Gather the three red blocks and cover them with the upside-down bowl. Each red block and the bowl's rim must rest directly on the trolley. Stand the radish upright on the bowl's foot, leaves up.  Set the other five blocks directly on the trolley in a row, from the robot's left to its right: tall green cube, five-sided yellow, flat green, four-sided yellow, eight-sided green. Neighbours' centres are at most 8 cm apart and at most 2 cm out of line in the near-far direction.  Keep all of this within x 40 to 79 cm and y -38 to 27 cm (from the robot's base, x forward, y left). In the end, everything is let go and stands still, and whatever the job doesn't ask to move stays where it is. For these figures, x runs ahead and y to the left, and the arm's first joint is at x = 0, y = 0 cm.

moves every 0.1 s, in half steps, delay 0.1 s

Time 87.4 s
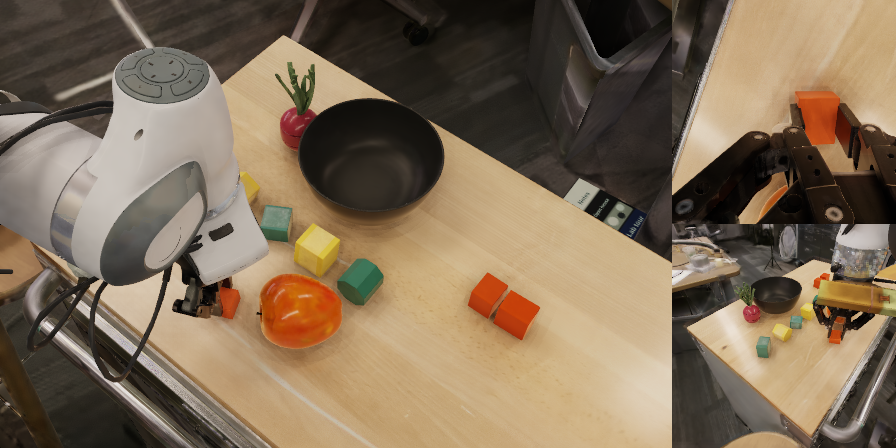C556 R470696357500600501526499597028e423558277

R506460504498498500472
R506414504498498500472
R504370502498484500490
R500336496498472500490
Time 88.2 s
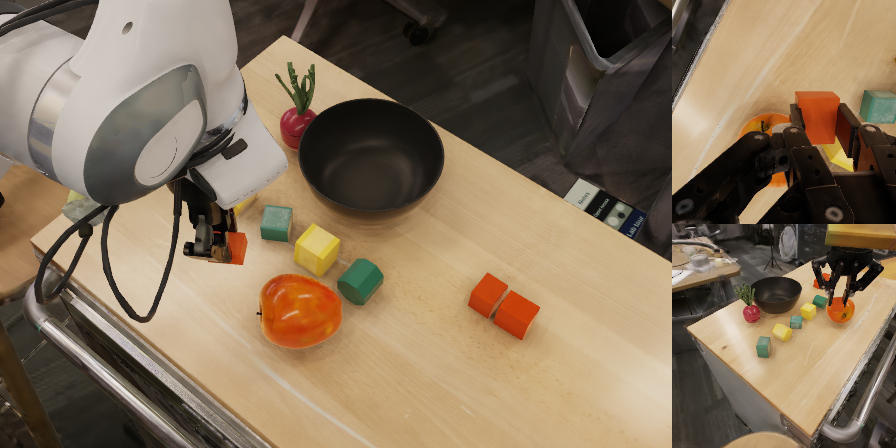C556 R476671360502600502509498600028e417556267

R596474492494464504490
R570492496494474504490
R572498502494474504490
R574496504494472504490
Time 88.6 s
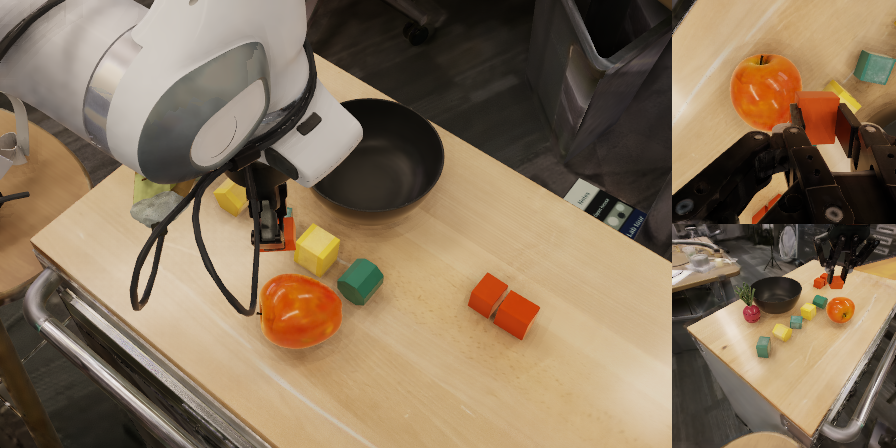C556 R489666359502600502494498600028e420557269

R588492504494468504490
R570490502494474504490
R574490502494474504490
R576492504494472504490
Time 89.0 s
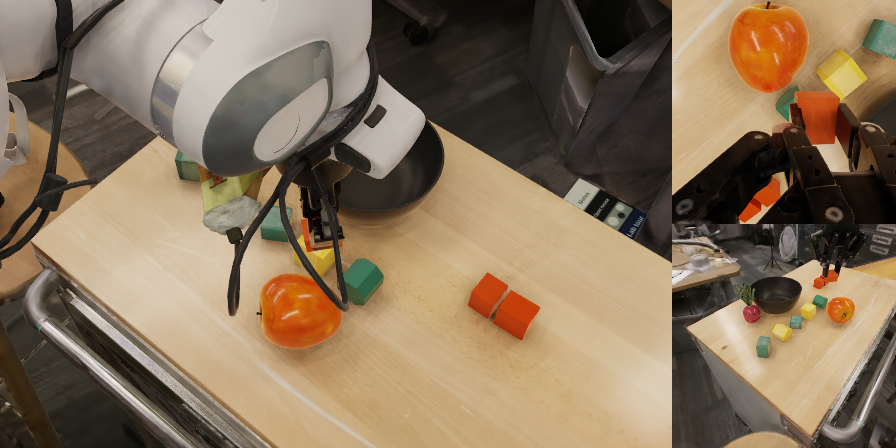C556 R499667359502600502484498599028e425558273

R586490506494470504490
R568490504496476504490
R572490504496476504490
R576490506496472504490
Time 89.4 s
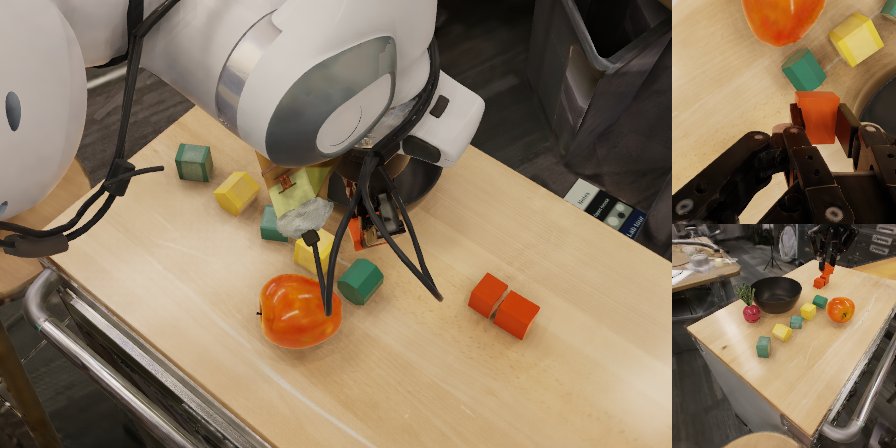C556 R512667360502600501471499596028e431561279

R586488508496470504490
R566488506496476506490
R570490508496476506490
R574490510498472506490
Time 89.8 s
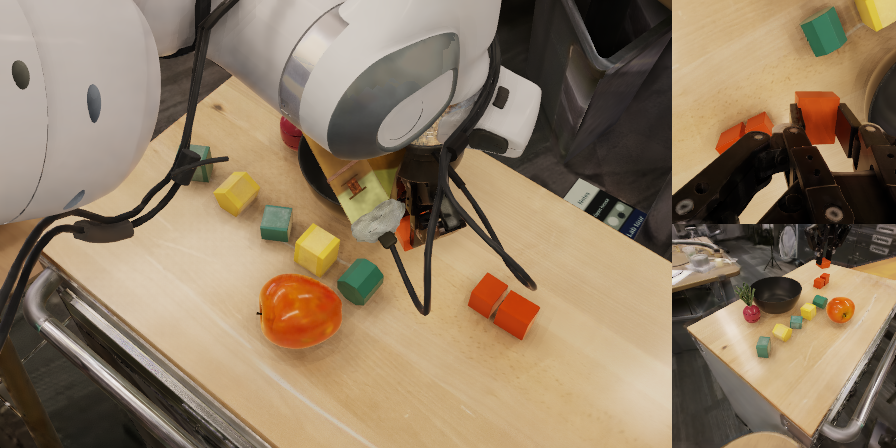C556 R522667360503600501462500592028e437563283

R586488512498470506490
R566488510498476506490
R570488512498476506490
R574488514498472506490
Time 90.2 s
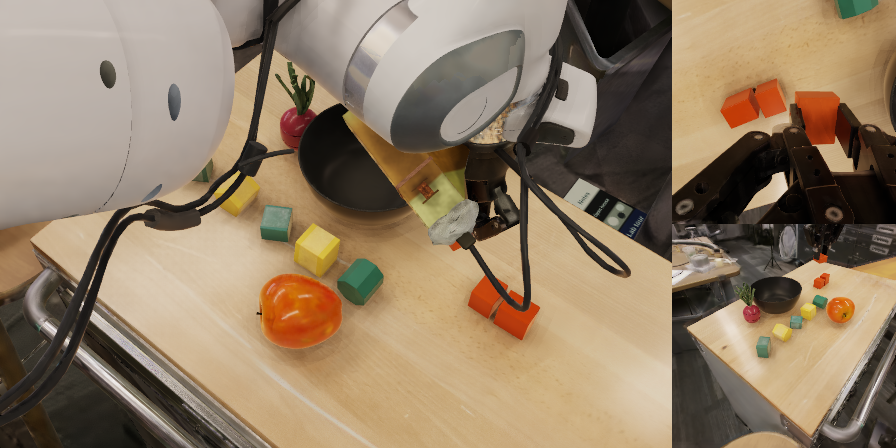C556 R535667360502600500450501587028e444568287

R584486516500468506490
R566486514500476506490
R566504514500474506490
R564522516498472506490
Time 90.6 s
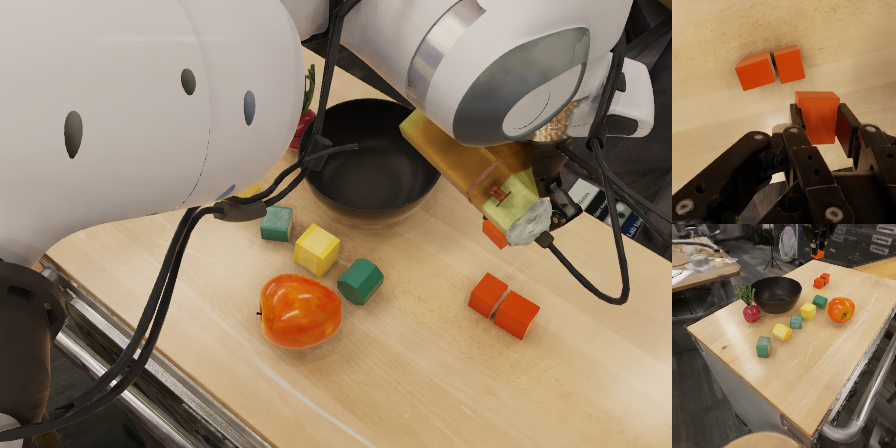C556 R545667361502600500441501581028e450572291

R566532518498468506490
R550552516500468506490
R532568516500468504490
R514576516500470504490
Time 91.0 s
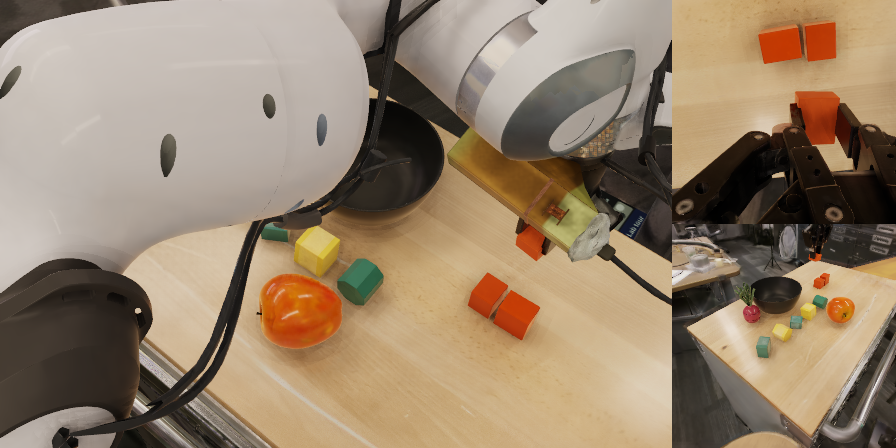C556 R555675361501600499431502572028e458580295

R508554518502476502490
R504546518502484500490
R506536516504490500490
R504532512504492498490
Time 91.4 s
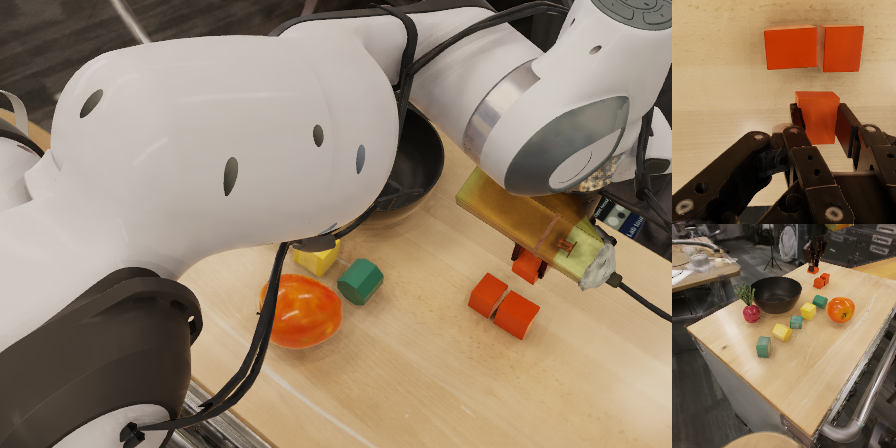C556 R556687361499600498424501565028e462585297

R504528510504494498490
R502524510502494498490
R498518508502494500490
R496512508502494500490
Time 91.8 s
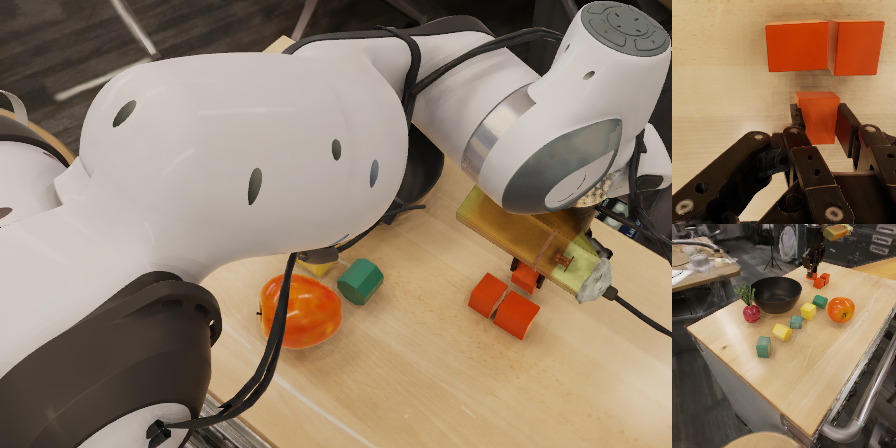C556 R557693362500600499424501565028e464588298

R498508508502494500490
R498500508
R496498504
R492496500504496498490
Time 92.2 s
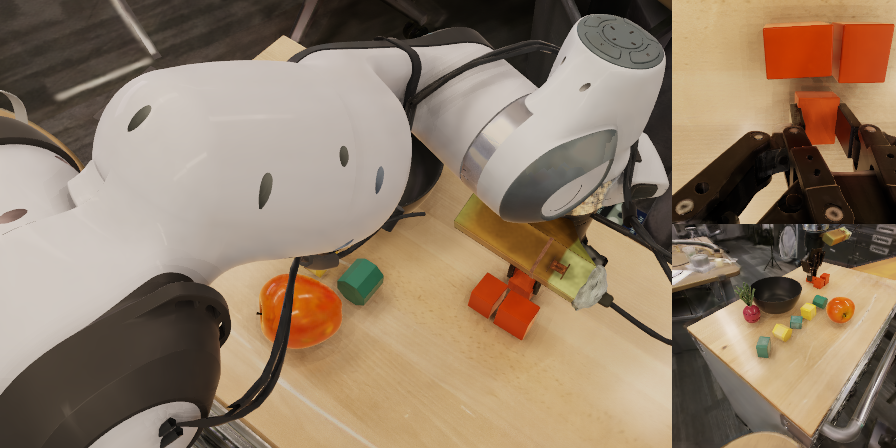C556 R556696362499600498424501565028e464589299

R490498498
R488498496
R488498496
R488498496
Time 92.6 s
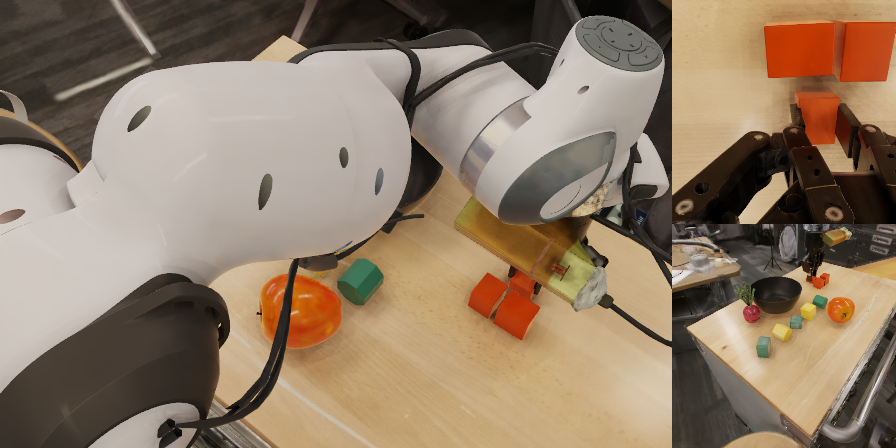C556 R557696362500600499424501565028e464589298

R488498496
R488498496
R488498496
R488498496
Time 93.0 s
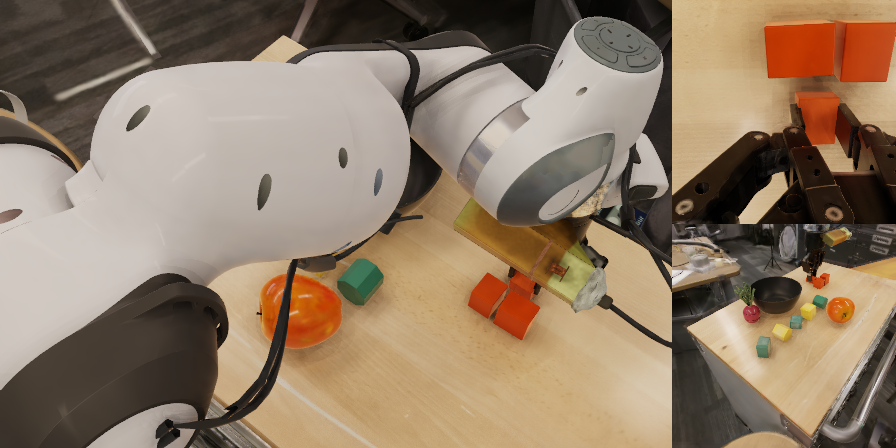C556 R557696362500600499423501564028e464588298

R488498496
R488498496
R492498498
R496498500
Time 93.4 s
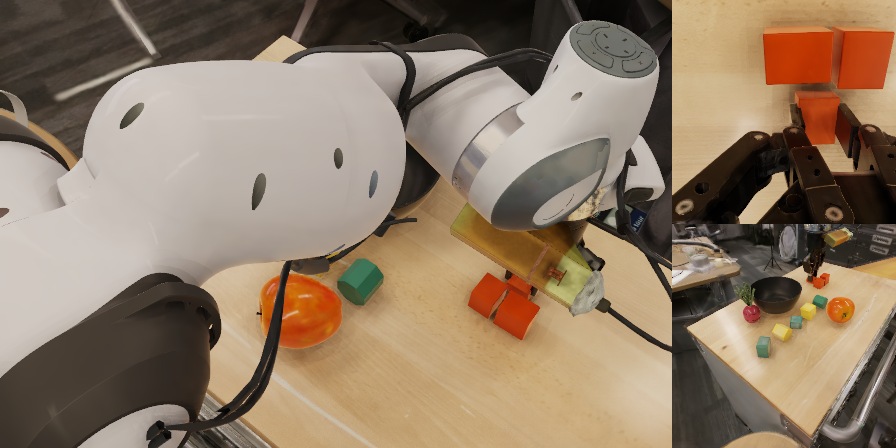C556 R555696361500600500423500563028e464587298

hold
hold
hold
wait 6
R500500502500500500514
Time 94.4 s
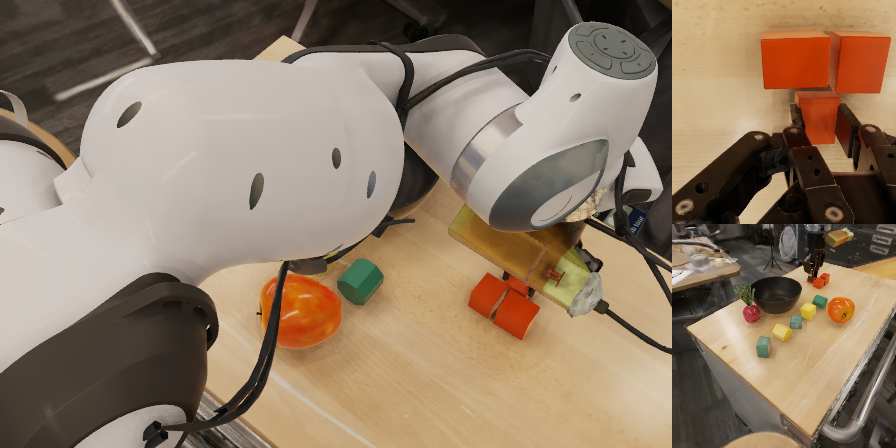C556 R555696361500600500422500563028e463587297

R500500502500500500513
R502498502500500500513
R502496500498500500505
R504448498
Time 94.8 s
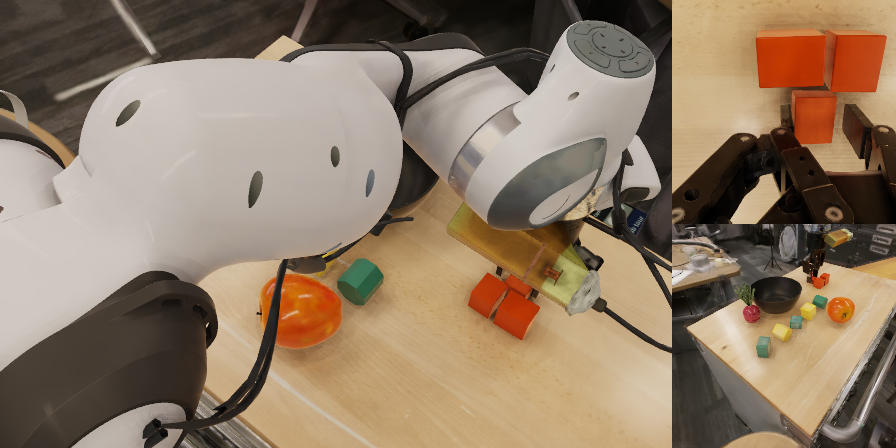C556 R555696362500600500422500563041e463587298

R504402496
R492364504498488496500
R476342510496476492500
R450376520496472490500
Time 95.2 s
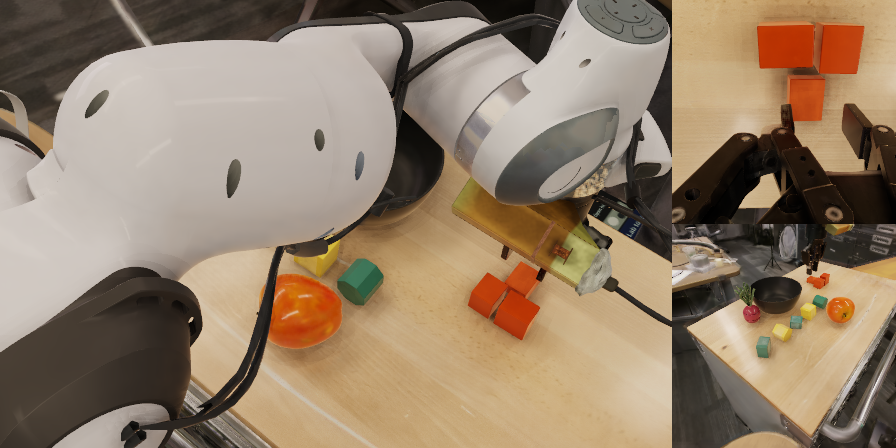C556 R554685363500600501421500561040e461584296

R430420528494470490500
R416462530492472490500
R434490514492478492500
R436500514492480492500
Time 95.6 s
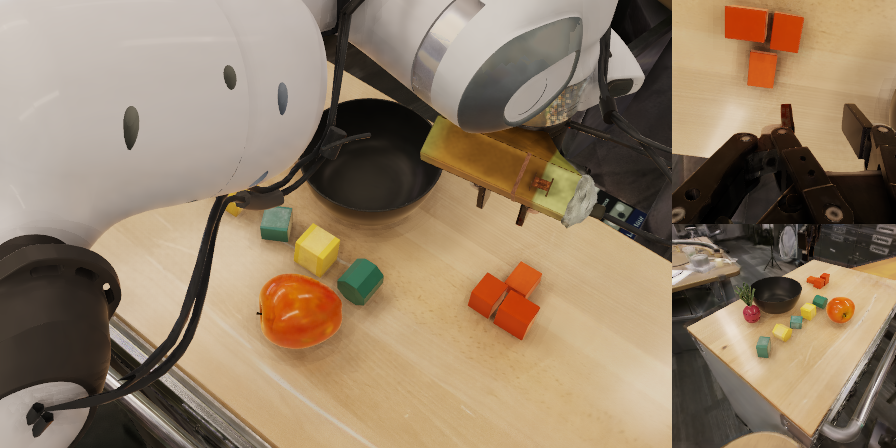C556 R545672370503600500414503550040e453577295

R438500518494478488500
R432498526496476486500
R446494520498480488500
R442492522498480488500
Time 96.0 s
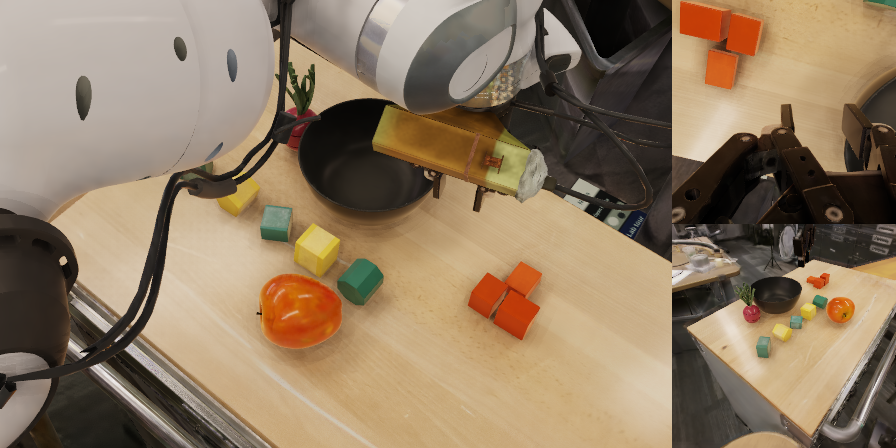C556 R534673375505600498409505541040e449574295

R440490524500478486500
R432492530498476484500
R446492522500480486500
R442494524500480486500
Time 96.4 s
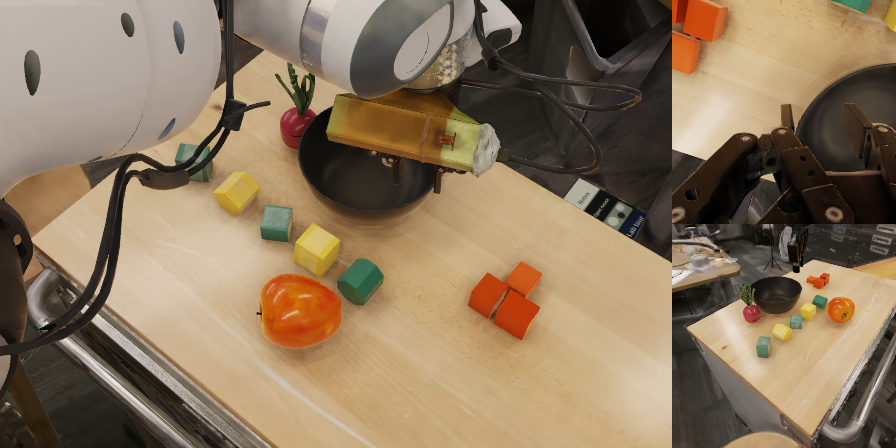C556 R524673380508600497406508532040e444571295

R440496526500480486500
R432498532498478486500
R448496526500482488500
R444498530500482486500
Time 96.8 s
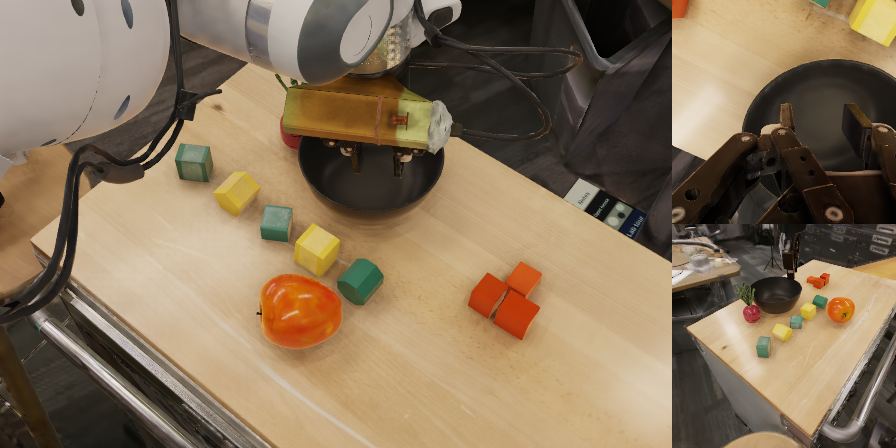C556 R514673385511599497403511521040e440569295

R444500530500482486500
R438504534500480486500
R448502528502484486500
R454502526502486486500
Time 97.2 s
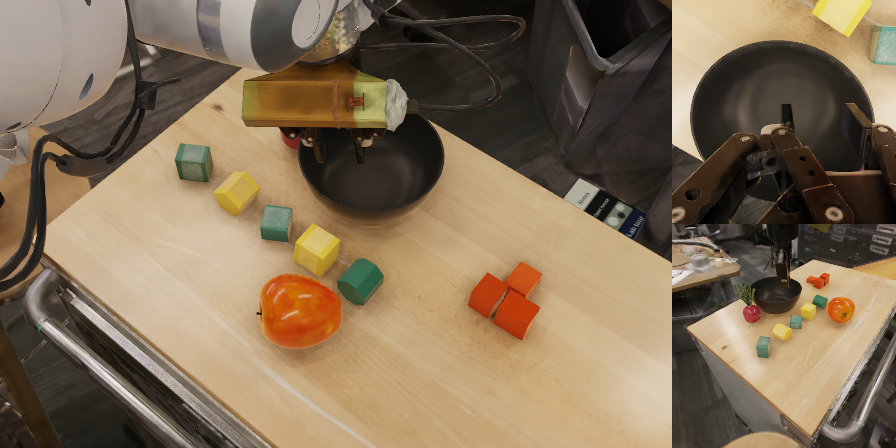C556 R504675390514599497402514511040e437569295

R464500520502488488500
R470498518502490488500
R476498518502490490500
R480496516504492490500
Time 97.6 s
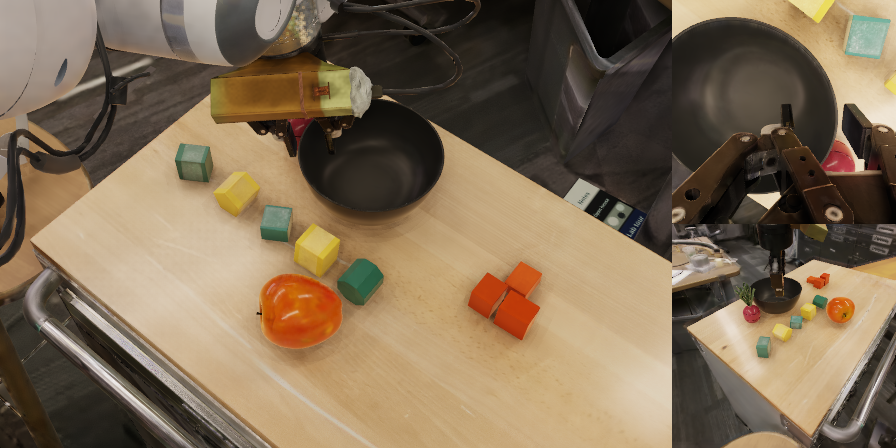C556 R497676394516599498401516504040e435568296

R486496514504494490500
R488496512504494490500
R490496510504496490500
R490494510504496490500
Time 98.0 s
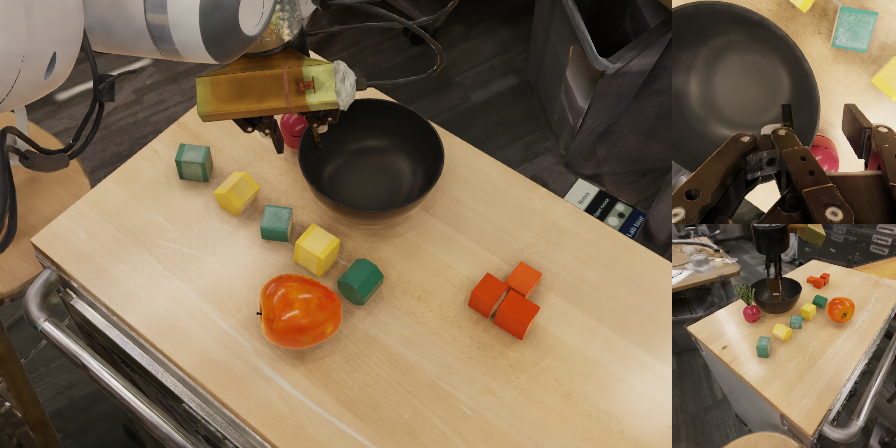C556 R493677396517598498401517500040e434568296

R490494512504496490500
R494492510504496490500
R498492506504498492500
R502492504504500492500
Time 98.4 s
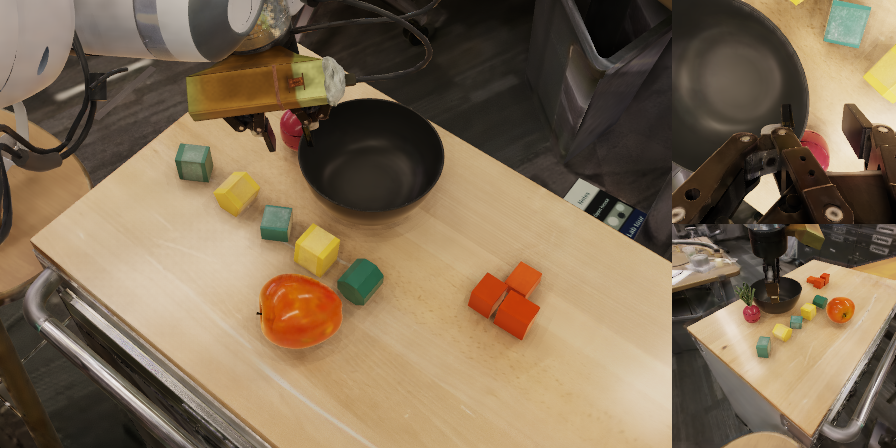C556 R491677397518598498402518498040e434568297

R506492502504500492500
R506492502504500492500
R506492502504500492500
R504492502504500494500
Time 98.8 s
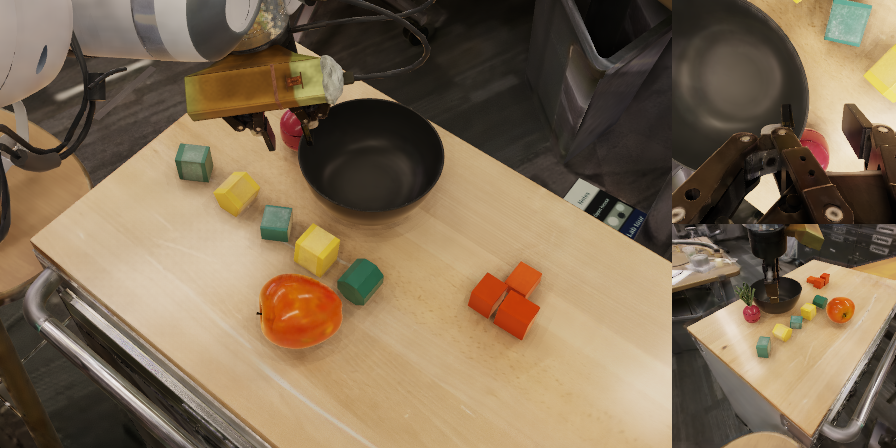C556 R491677397520598499402520498040e434568297

R502494500
R502496498
R504498498
R504500498
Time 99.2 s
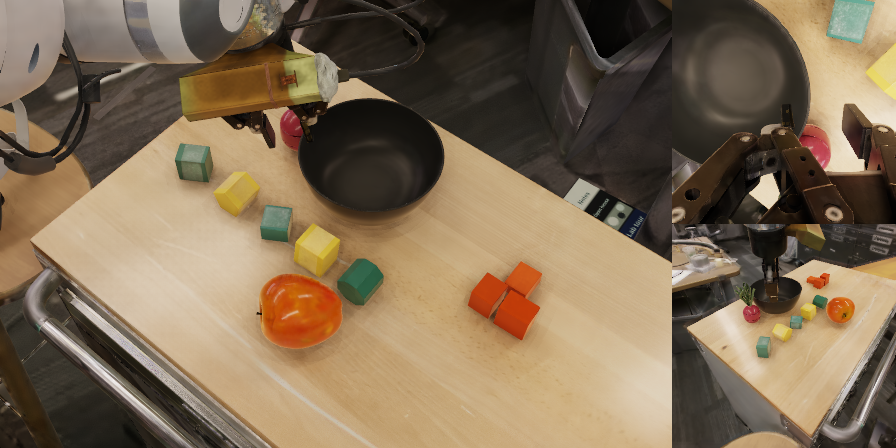C556 R491676398522598500402522498040e433567296

hold
hold
hold
hold
